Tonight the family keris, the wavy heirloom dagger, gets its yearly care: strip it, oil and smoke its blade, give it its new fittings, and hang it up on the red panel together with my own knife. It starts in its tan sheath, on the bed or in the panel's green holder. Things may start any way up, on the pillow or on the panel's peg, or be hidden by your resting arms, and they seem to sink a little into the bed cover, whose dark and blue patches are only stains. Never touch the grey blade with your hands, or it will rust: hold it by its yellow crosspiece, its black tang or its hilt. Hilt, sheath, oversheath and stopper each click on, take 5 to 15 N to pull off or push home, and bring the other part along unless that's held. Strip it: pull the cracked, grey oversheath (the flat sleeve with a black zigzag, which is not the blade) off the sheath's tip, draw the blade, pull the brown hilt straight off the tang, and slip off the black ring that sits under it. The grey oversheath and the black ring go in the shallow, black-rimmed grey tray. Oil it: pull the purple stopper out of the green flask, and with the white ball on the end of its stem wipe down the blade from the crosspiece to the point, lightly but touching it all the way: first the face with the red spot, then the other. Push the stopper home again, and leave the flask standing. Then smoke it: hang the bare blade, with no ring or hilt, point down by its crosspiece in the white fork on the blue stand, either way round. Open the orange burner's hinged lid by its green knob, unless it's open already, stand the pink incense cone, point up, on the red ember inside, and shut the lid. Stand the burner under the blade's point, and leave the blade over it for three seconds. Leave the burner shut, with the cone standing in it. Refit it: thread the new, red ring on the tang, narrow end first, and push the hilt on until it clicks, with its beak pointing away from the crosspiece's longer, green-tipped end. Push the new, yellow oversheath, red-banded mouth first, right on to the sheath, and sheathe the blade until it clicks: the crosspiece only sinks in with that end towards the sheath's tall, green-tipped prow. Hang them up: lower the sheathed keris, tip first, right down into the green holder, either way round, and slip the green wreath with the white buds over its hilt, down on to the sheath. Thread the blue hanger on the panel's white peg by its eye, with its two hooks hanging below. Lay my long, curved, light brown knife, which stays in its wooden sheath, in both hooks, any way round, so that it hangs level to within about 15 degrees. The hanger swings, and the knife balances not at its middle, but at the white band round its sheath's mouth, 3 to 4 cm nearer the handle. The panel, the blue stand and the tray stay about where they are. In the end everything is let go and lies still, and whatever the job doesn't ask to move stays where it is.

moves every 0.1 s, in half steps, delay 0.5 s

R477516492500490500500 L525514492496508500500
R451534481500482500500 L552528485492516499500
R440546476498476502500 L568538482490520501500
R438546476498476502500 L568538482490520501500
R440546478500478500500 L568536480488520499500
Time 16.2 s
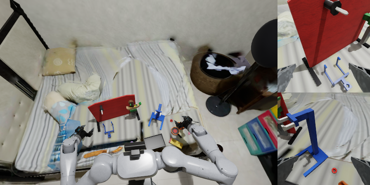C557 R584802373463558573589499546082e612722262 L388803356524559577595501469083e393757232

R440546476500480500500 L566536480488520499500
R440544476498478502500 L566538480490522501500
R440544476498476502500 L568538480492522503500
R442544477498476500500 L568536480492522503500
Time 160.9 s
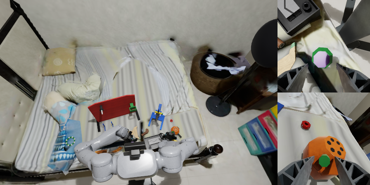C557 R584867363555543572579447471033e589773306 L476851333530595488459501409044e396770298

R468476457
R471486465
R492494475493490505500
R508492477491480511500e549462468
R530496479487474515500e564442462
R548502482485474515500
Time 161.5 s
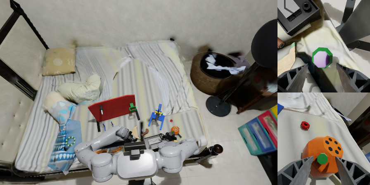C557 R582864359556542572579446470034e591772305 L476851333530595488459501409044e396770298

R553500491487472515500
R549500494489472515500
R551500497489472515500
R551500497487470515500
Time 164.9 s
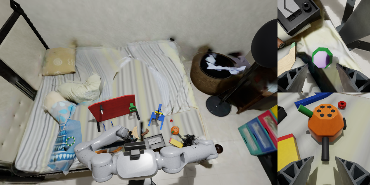C557 R606868349460575553580500560034e608749296 L475852335527596489463499407044e398771299

R484528517 L501532556502472520505
R489518509 L502526548505476516505
R496510504 L501522538505482512500
R500506502 L502512520501490506500
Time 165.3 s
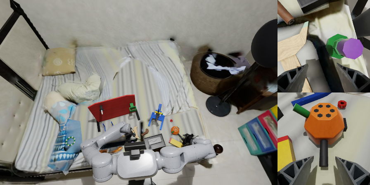C557 R603873353460574554580500560034e606753297 L473859347512599493486495401044e407774306

R502504502500498500466 L502510518501492506519
R502502500500498500466 L502510522503490508519
R502500500500500500479 L504510520503490506511e530514501
R502500500500500500484 L505508516502492504500e524514498
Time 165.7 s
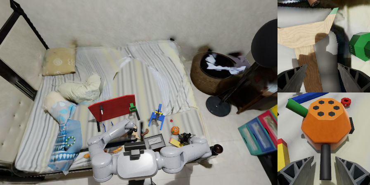C557 R600876356460574554580500560034e603758299 L472865357500600497504497400048e416776311

R502500500500500500484 L505508509500494502500
R502500500500500500484 L505506509500496502500
L503504508502494502500
L503502510502494504500
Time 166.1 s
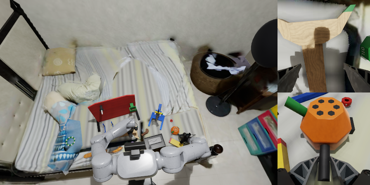C557 R600877356459574553579500561016e603759300 L471867361495600499510499401067e421777313

L503504510
L503504508502498502500
L503502506e511508495
L506500503e509508493
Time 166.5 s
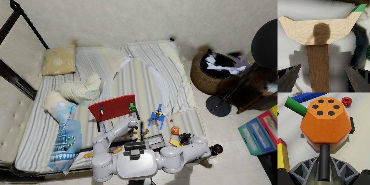C557 R600877356459574553579500561016e603759300 L471869363493600498515500401067e424779313

L508500497
L506500497
L504500498
L504500498
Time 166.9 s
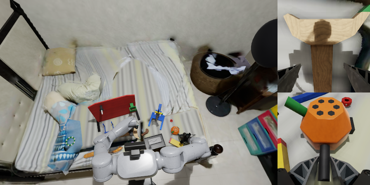C557 R601877356459574553579500561016e603759300 L470869365491600500517501401067e426779314

L504500498
L504500498
L504500498
hold
R500486500
R500474500
R500462502
R501460506
R474474520500494500490
R449486535502488500490
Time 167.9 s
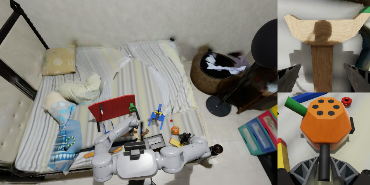C557 R601876355459575553579500561016e604757299 L471869364491600499517501401067e426780313

R428490546504484502490
R426494545502482502490
R426494545502482502490 Le507508493
R425492547504482502490 Le507510491
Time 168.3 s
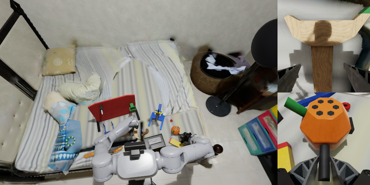C557 R600871356460576551579500562016e606752299 L471869364491600499517501401067e426780313

R423492547504482502490
R423492547502484502490
R428492544502484504490
R426492541504486504490
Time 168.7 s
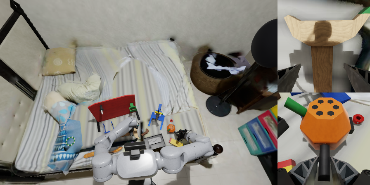C557 R587871363454576546571500570016e605752302 L471869365491600500516501401067e427780313

R428496542502488502490
R447494531502492502490
R449494527
R449496525
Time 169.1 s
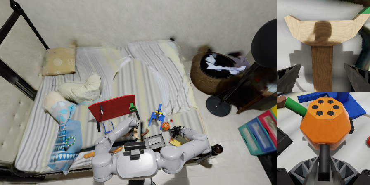C557 R574871370448575541562500578016e602754307 L471869364491600499517501401067e427781312

R433496528
R429494530
R456510520
R477526510 Le507508493
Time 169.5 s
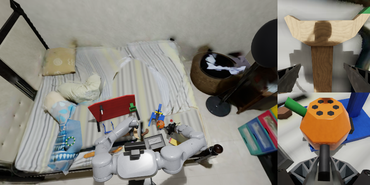C557 R565871376447575539559500581016e599756311 L471869364491600499517501401067e427781312

R494530503 Le507508493
R492524499
R490510501502500502514
R492502501502500502513
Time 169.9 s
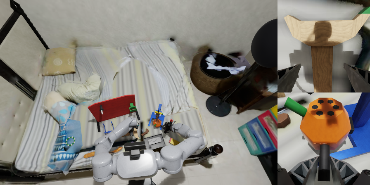C557 R555872380446575539558500581016e596758314 L471869364491600499517501401067e427781311

R494500501500500500511
hold
R496498502
R494498499
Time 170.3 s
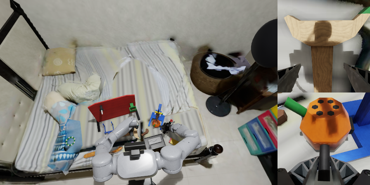C557 R555877380446575539558500581017e593762315 L471869364491600499517501401067e428782311

R496498500
R511478489
R528456478
R549458464500498498500
